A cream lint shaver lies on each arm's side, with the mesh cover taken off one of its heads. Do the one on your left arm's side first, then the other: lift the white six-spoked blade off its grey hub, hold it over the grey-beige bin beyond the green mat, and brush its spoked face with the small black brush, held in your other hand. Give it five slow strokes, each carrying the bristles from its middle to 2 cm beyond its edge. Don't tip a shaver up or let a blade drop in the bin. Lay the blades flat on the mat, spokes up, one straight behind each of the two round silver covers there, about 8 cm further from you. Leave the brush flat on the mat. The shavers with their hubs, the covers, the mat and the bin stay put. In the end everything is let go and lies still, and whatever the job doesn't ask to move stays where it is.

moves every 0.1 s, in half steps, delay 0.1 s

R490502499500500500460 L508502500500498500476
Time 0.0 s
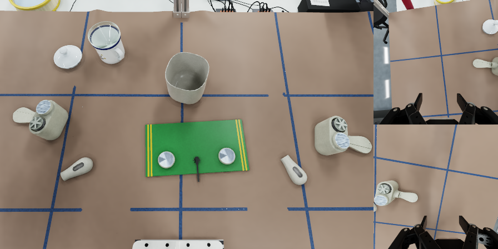C570 R689649314506599486598496518085 L288636315495600509599506490084

R480504494500500500460 L517504500499498499476
R450508487501500501460 L542510500499494496476
R424512483 L564514498497490494490
R381518472504502501460 L599524500494484492489
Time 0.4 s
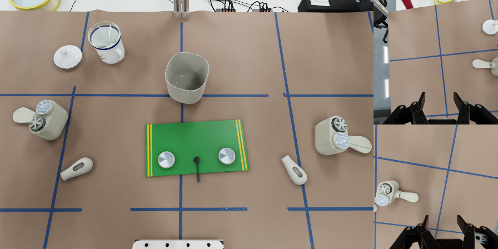C570 R686649313506599486598496518063 L291637315496600508599505491059

R349522465504502501460 L627530499494480489500
R313528456506502503468 L657538498493476487500
R289530449506502503472 L678542496493474484500
R273534444506502503475 L692546496491472483500
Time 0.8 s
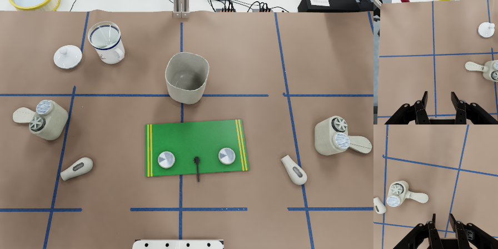C570 R667652309505599488599497517031 L307640315500600505600500500060

R264534443506502503486 L701548496490470482500
R258536440506504503500 L705548498490468482500
R257536439506504503500 L708548498490468482500
R254536439507504504500 L709550496490468482500
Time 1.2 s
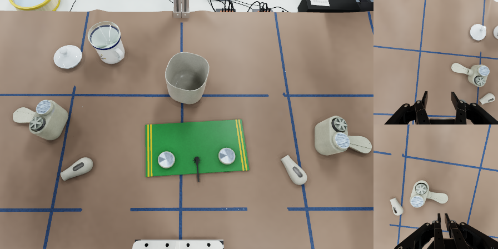C570 R639657302505599490599497515016 L331646315507600502599493513060

R252534440507502504500 L708550495490468482500
R252534440507502504500 L702552495490472484500
R252534440507502504500 L695554496490474484500
R252536440507502504500 L681558496493478487500
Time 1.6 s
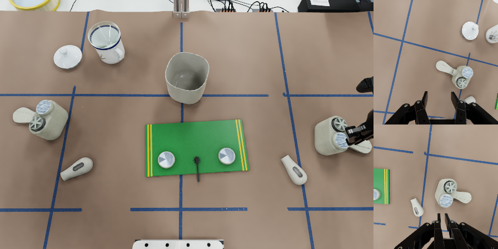C570 R610661296503600493599498514017 L355653315514599499596487526060

R254536439507504504500 L665562498494480489500
R254536439507504504500 L639564497496486493500
R254536439506504503500 L617562498497490494500
R254534439506504503500 L589554498499494496500
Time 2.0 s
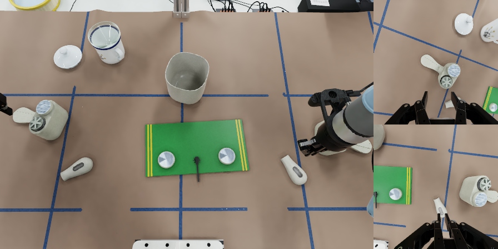C570 R581666289502600496599499513017 L374660315518598498593484533060

R255536437506504503500 L569546498
R261538440506502503500 L547534498
R268540442506502503500 L531522500
R282546444 L517514500
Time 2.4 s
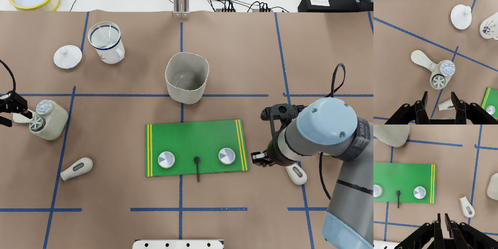C570 R552671282501600498599499511017 L382665314519598498592483534060

R293550447 L510508501
R316554453 L506504500
R333556458
R361550464
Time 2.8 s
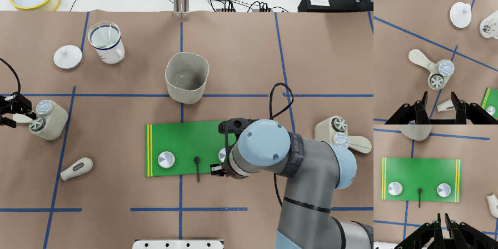C570 R528677276500600499599500511017 L383666314519598498592483534060

R384546469
R412534478
R435526483
R459516490
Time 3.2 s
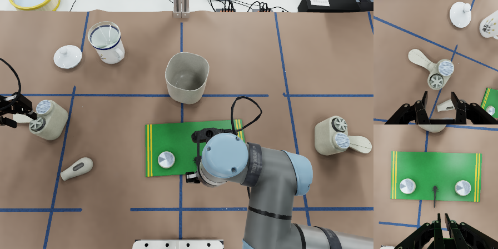C570 R515682273501600499599500511017 L383666314519598498592483534060

R475510494
R484504496
R492502497
R493500499
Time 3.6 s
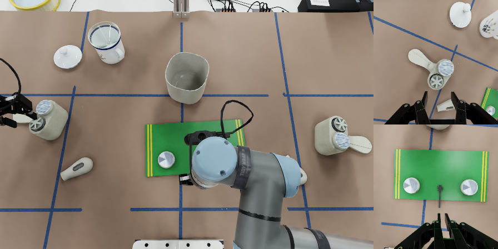C570 R513684272501600499599500511017 L383666314519598498592483534060

R496500499
R496500499
hold
hold
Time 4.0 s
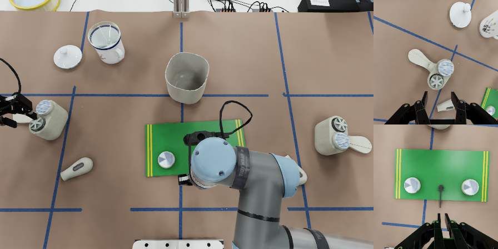C570 R512684272500600499599500511017 L383666314519598498592483534060

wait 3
R500502503503502500500 L499504501
R501506504 L499506504
R500518508 L497518508499504501500
R500528511500504500500 L497528511500506500500
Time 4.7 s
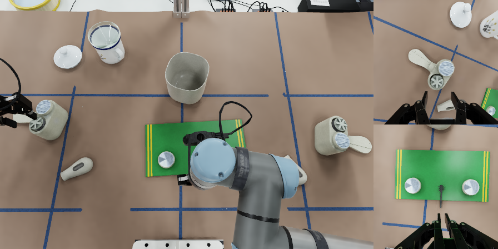C570 R512684272500600500599500510017 L383667315519598498592483534060

R500540517 L497538514500508500500
R500548520 L496548516500510500500
R500548523500504500500 L497548514500510500500
R497548523 L499548513500510500500
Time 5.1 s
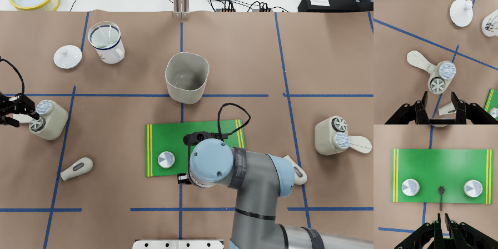C570 R512689274500600500600500509017 L382671316519598497593483531060

R499542518 L501542510500506500500
R499536513 L503538506
R499530510 L504532504
R500524506 L504528501
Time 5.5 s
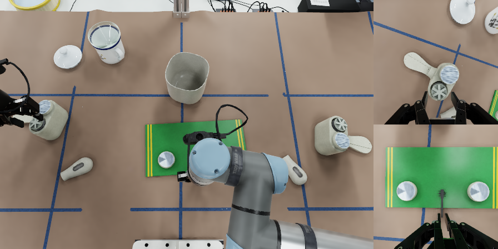C570 R512694276500600500600500508017 L382676317519598497594483529060

R500518506 L506520500
R501512504 L504514499
R500508503 L503510500
R500504503 L503506500
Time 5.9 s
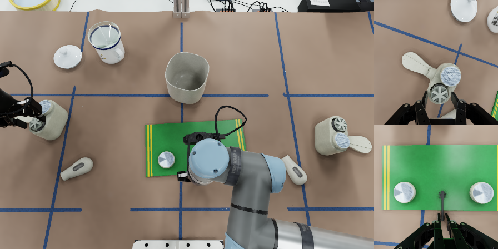C570 R512696276500600500600500508017 L383678317519598497594483529060

hold
hold
hold
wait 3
R501498501500502500484 L500500500500500500460
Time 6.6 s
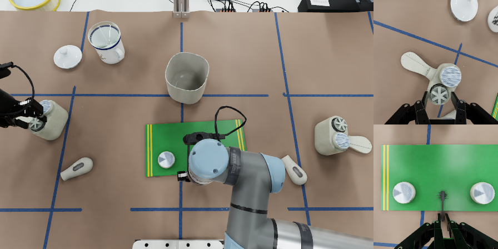C570 R511696276500600500600500508017 L383679318519598497594483529060

R500498500500502500484 L500498500500500500460
R500500500500502500484 L500498500500500500460
hold
R501500499500500500491 L500498500500500500460
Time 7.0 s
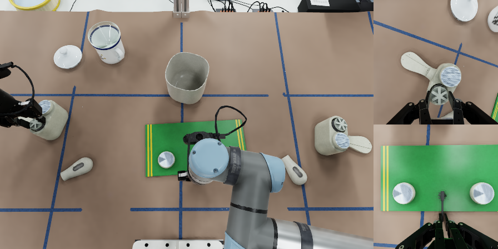C570 R512696276500600500600500507004 L383679318519598497594483529043

L499500499500500500460
L500500500500500500460
R500494500 L500496500500500500460
R501488499 L497494500
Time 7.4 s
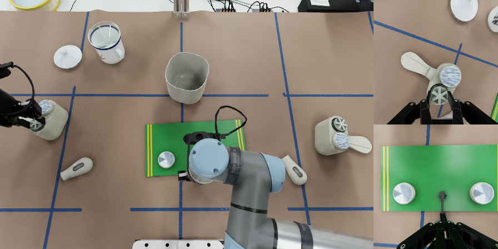C570 R511696276500600500600500507004 L383679318519598497594483529043

R501472499 L496484501
R501456499 L493474501
R500436506499500501496 L500456506501502499490
R499420510499502504496 L506442508
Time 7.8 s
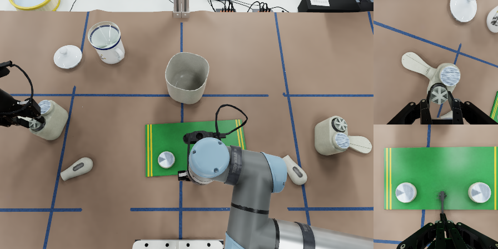C570 R511692276500600500600500507004 L383677318519598496594483529043

R497412523499502510496 L533430518503504492490
R493406535497504517496 L558424527503506489490
R489412551497504525496 L601428541506508480490
R490418564497506531496 L635434552506510475490
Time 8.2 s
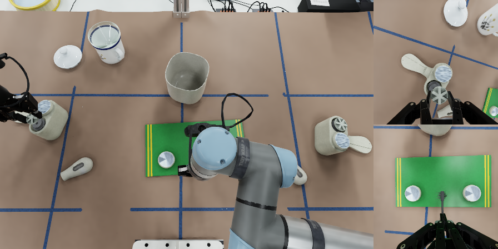C570 R511682279495600500600505506004 L387669320522597497594480527043

R488424575497506537496 L666444560508512469490
R488428583496508541496 L687452567510514467490
R486430588496508544496 L698456570510514465490
R486432591497508545496 L707460570510516465490
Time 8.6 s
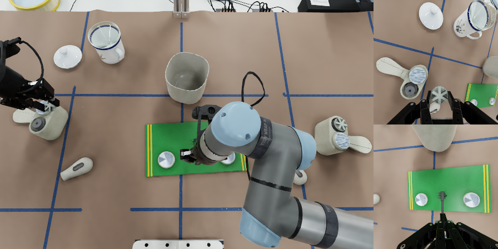C570 R509672288479598499598521503004 L407662327534594499592467521043

R488434592497508545496 L710460570510516465490
R488436592497508545496 L711462571510516465490
R488436592496510544496 L712462570510516465490
R488436592496510544496 L712462570510516465490
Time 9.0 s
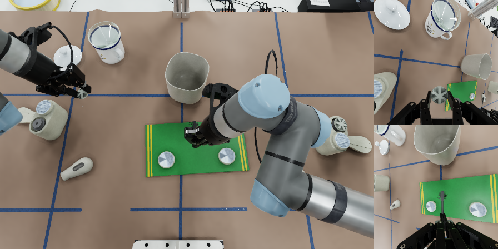C570 R507664299461592498592539499004 L432657336548588501587453513043

R488434592496510544496 L712462570510516465490
R489434593496508544496 L711462568508516463490
R488438592497508542496 L707468567508514466490
R485438592496508541496 L702472563508512469490
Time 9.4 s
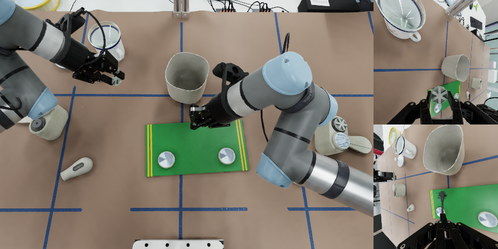C570 R505657310445583499583555495004 L457653345560580500580440506043

R482446589496506535496 L691484557507510476490
R481454588497506531496 L684492553506508480490
R479468584499504521496 L673504547504504487490
R476478581500502514496 L664512545501502493490
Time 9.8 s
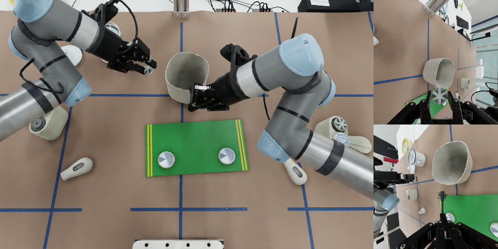C570 R503650321433575499574566491004 L480651352568573500573432501043

R473488578500500508496 L647518539
R472492574 L630520533
R473496567 L605516525
R476498558 L582514519
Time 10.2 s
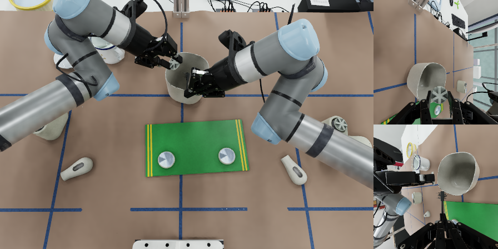C570 R500649330431572500572569491004 L497653357569572500572431500043

R482498547 L555510512
R486500534 L535506507
R492500523 L520504503
R494500514 L511502500
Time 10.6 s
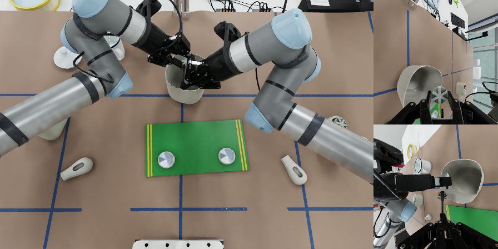C570 R498649335431572499572569491004 L503654358569572500572431500043

R497500508 L506502500
R499498504 L504502499
hold
hold
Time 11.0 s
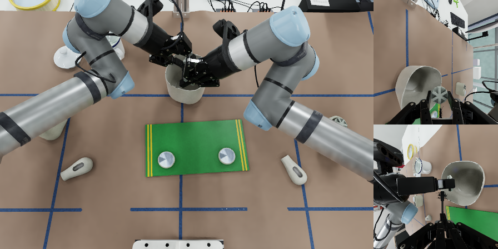C570 R497649336431572499572569491004 L504654358569572500572431500043

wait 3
R503504500
R506508503
R506510517
R509512531
R513516541
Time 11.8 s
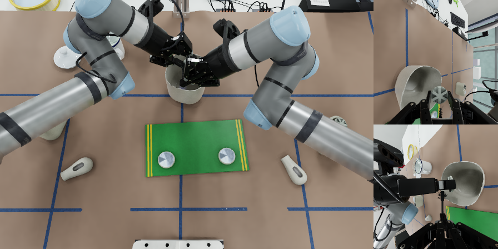C570 R498650337431572499572569491004 L504654358569572500572431500043

R514516545
R513516535
R513514524
R509510514
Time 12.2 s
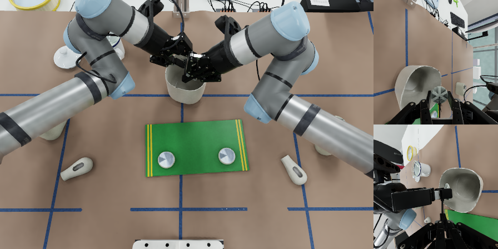C570 R499651342431572499572569491004 L504654358569572500572431500043

R504506507
R504504504
R503504503
R503502503
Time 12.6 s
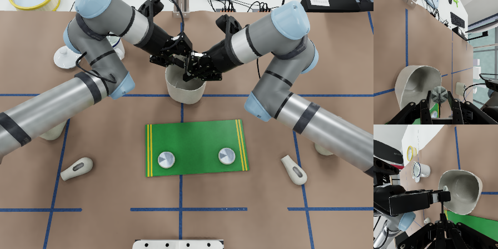C570 R500652342430572499572569492004 L504654358569572500572431500043

R503502503
R503502503
hold
R501502493
R501502484
R501502476
R501504470
R500506463
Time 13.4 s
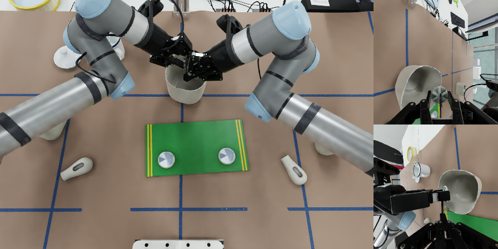C570 R500651341430572500572569492004 L504654358569572500572431500043

R500506463
R500506463
R500506463
R500504463
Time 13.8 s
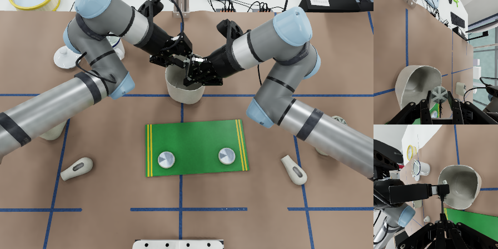C570 R500652337430572500572569492004 L504654358569572500572431500043

R500504463
R501504462
R501504462
R501504462
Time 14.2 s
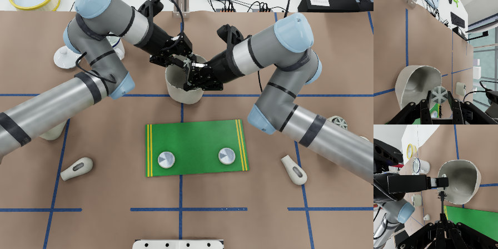C570 R500652333430572500572569492004 L504654358569572500572431500043

R500504463
R496502479
R494498494
R492496509
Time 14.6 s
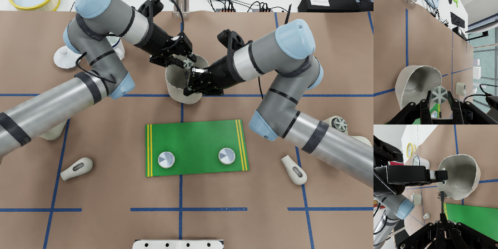C570 R500652330430572500572569492004 L504654358569572500572431500043

R490494516
R489490523
R489490526
R492492528
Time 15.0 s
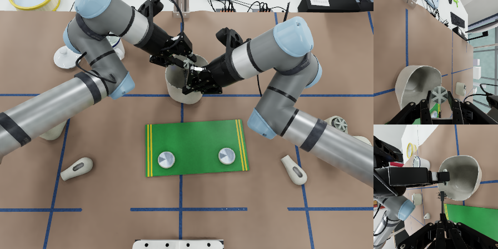C570 R499651332431572500572569491004 L504654358569572500572431500043

R494494528
R496496530
R497498531
R499498533
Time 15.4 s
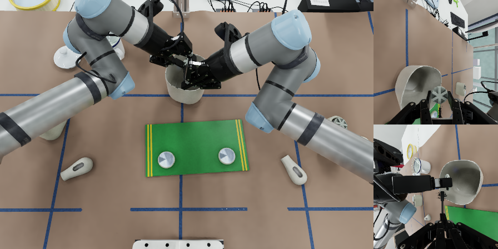C570 R498650336431572500572569491004 L504654358569572500572431500043

R499498533
R502502533
R504506530
R507508530
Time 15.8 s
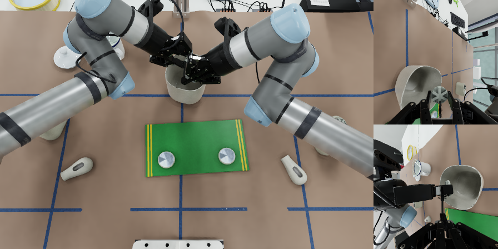C570 R499650340431572500572569491004 L504654358569572500572431500043

R507508524
R507508516
R506508508
R504506496
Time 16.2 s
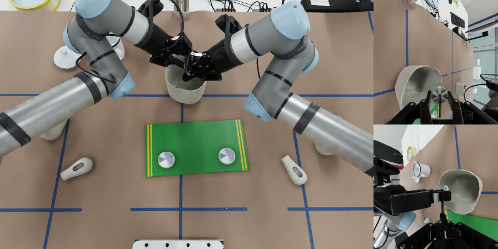C570 R500651342431572500572569491004 L504654358569572500572431500043

R503504486
R503504477
R501504470
R501506465
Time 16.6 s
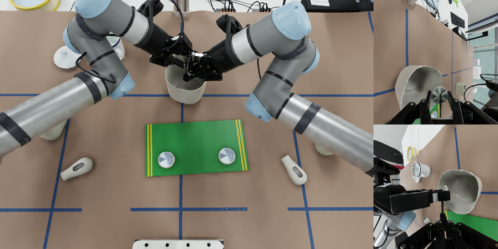C570 R500651341430572500572569492004 L504654358569572500572431500043

R500506463
R500504463
R501504462
R501504462
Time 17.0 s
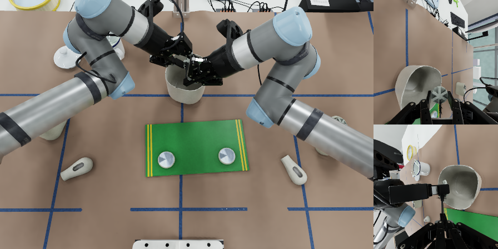C570 R500652337430572500572569492004 L504654358569572500572431500043

R501504462
R500504463
R500504463
R500504463
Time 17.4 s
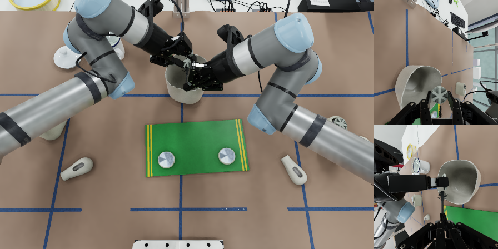C570 R500652333430572500572569492004 L504654358569572500572431500043

R500506463
R498502479
R494500494
R492496509
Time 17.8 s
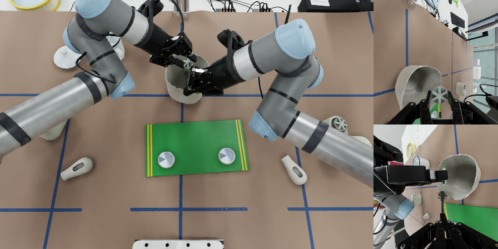C570 R500652330430572500572569492004 L504654358569572500572431500043

R490494516
R489490523
R489490526
R492492525
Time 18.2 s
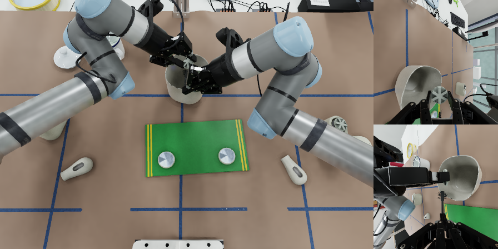C570 R499651332431572500572569492004 L504654358569572500572431500043

R494494528
R496496530
R497498531
R499498533
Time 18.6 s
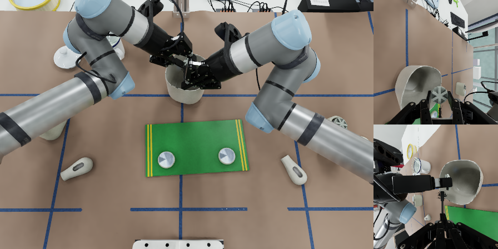C570 R498650336431572500572569491004 L504654358569572500572431500043

R499500533
R502502533
R504506530
R507508530
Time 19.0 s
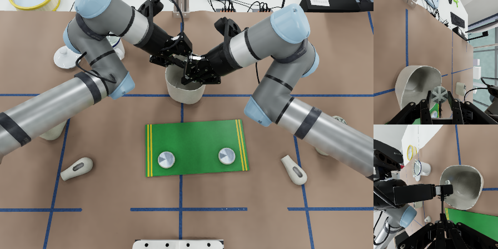C570 R499650340431572500572569491004 L504654358569572500572431500043

R507508524
R507508516
R507508510
R504506496
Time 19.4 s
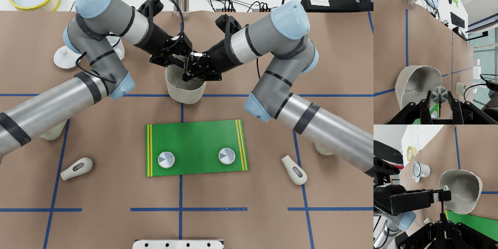C570 R500652342431572500572569491004 L504654358569572500572431500043

R503504486
R503504477
R501504470
R501506465
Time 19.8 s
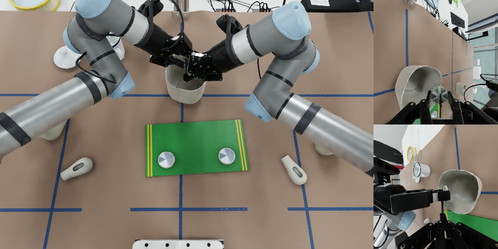C570 R500651341430572500572569492004 L504654358569572500572431500043

R500506463
R500504463
R500504463
R500504463
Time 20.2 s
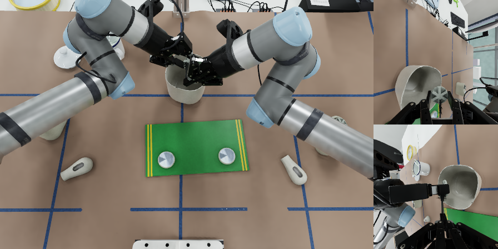C570 R500652337430572500572569492004 L504654358569572500572431500043

R500504463
R501504462
R501504462
R501504462
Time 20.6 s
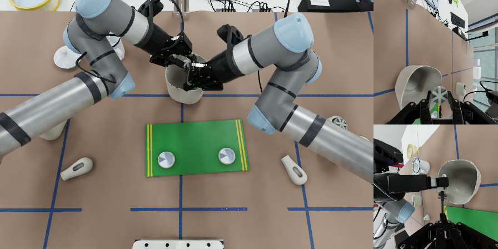C570 R500652333430572500572569492004 L504654358569572500572431500043

R500504463
R497502480
R494500494
R492496509
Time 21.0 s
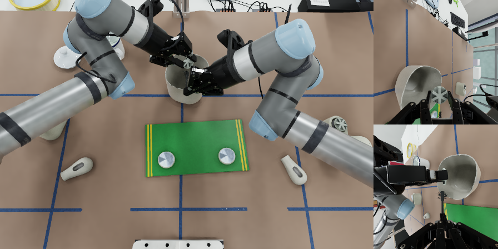C570 R500651330430572500572569492004 L504654358569572500572431500043

R490494516
R489490523
R489490526
R493492527
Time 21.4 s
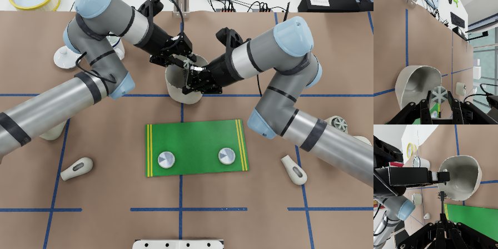C570 R499651332431572500572569492004 L504654358569572500572431500043

R494494528
R496496530
R497498531
R499500533
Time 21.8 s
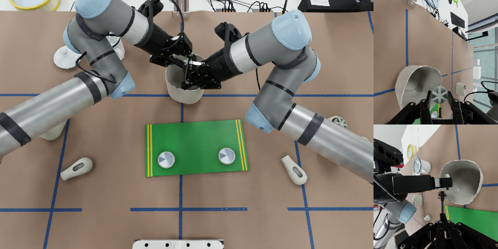C570 R498650336431572500572569491004 L504654358569572500572431500043

R499500533
R502502533
R504506530
R507508530
